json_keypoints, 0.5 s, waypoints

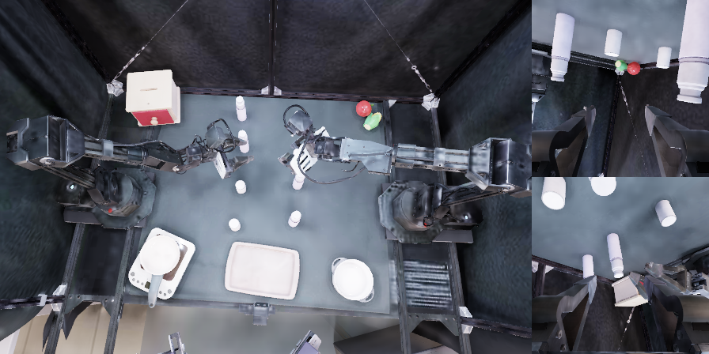R 115 -56 203, 28 58 -76, -79 59 16, 51. L 140 64 145, 36 -87 -34, 90 42 -14, 51. Camera -235 -12 1015, 32 1 -95, 5 -100 0
{"right": {"points": [81.0, -125.8, 294.7, 143.4, -76.7, 197.9, 86.9, -34.8, 209.0]}, "left": {"points": [97.7, 168.6, 186.2, 172.3, 79.3, 140.2, 108.5, 49.3, 150.1]}}

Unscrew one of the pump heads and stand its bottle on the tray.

{"right": {"points": [-51.4, -235.6, 184.1, -5.6, -130.5, 133.9, -71.7, -115.4, 155.7]}, "left": {"points": [-69.2, 72.9, 128.3, 6.6, -17.2, 85.9, -59.1, -44.7, 86.8]}}
